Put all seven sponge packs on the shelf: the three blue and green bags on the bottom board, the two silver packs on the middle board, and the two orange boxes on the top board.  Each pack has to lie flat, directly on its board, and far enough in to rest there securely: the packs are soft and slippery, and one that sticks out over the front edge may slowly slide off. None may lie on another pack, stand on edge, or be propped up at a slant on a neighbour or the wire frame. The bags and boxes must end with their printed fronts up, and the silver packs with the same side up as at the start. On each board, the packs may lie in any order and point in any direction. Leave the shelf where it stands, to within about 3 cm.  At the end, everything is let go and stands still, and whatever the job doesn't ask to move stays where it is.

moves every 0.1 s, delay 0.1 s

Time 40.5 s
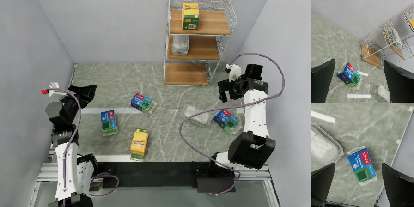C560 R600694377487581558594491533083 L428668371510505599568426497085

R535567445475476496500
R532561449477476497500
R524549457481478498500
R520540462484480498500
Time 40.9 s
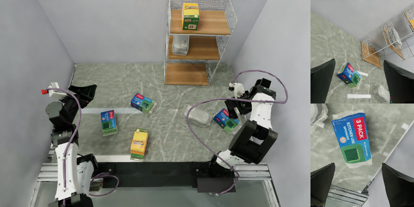C560 R614715361483593533587498550083 L428668371510505599568426497085

R513529470488483498500
R508521476490487498500
R502514482492490499500
R498510486493493500500
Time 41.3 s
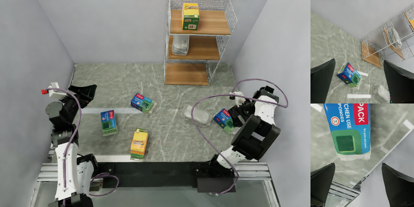C560 R618721356482595526581499558083 L428668371510505599568426497085

R496508487494495501500
R495508487494496502500
R495508488494496502500
R495507488494497502500
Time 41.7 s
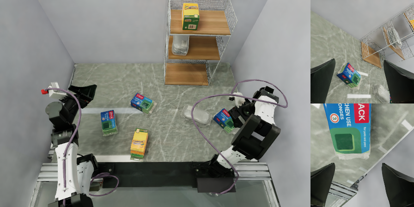C560 R619721356483595525579499561083 L428668371510505599568426497085

R495507489494498502500
R496504491496498502500
R497502494
R499500497
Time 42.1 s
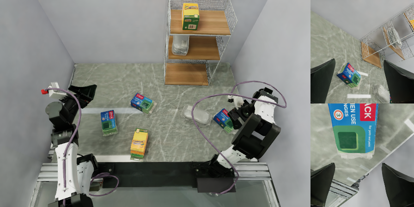C560 R618723353481596520578502563083 L428668371510505599568426497085

hold
hold
hold
hold
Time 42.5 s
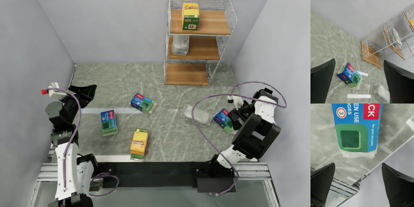C560 R618723353480596520578503563083 L428668371510505599568426497085

R497503504
R494507506
R491512507
R489515509
R492514510
R496511510
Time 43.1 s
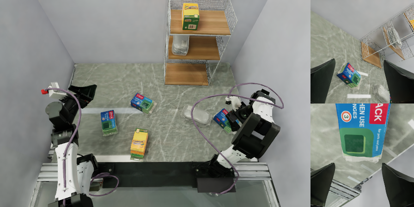C560 R615726352479596518577505564083 L428668371510505599568426497085

R499510508502502499500
R500509508
R499512507
R499515507
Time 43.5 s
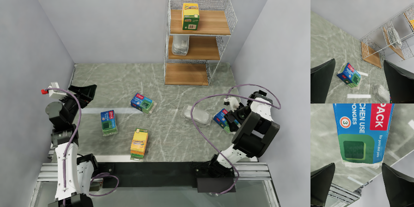C560 R615730353479596518577505564083 L428668371510505599568426497085

R499522506
R499527507
R500525508
R502520510503501498500
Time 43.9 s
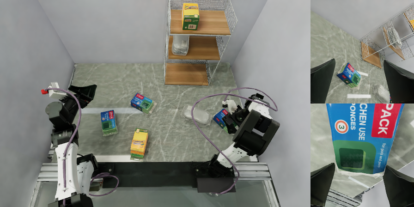C560 R614738352478596516577507564083 L428668371510505599568426497085

R503510511504501497500
R502504511504501498500
R501500509503501498500
R500500507
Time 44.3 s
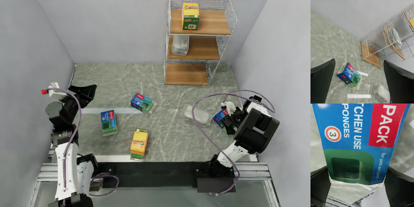C560 R615740353479596518577505564083 L428668371510505599568426497085

R499500506
R499500506
R499500505
R499500503
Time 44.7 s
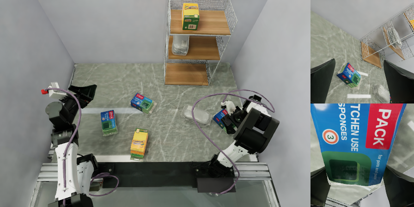C560 R615740354480596519577504564083 L428668371510505599568426497085

hold
hold
hold
hold
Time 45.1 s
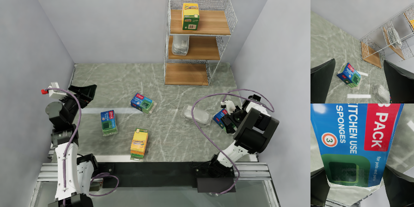C560 R615740355480596520578503563083 L428668371510505599568426497085

R500500499500500500465
R500500499500500500465
R500499500500500500475
R500499500500500500485
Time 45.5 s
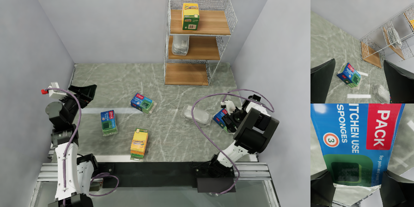C560 R615740355480596520578503563065 L428668371510505599568426497085

R500499500500500500485
R500499500500500500485
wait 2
R501492500
R501485501
R501476503500502500490
R502467506501504499490
R495471515502511498490
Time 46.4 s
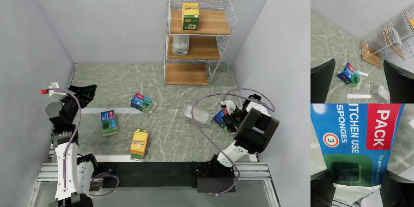C560 R614738354480596519578504562065 L428668371510505599568426497085

R488479521502517498490
R478491527501522499490
R475498530501526500490
R483507528502523500490
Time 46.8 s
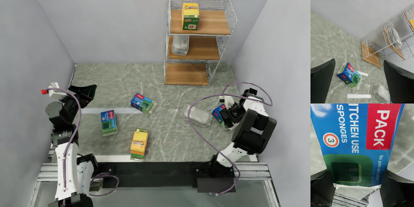C560 R607734359483597520586505551065 L428668371510505599568426497085

R491516525503520499490
R500519519503514499490
R503520513503509499490
R503514508503505499490
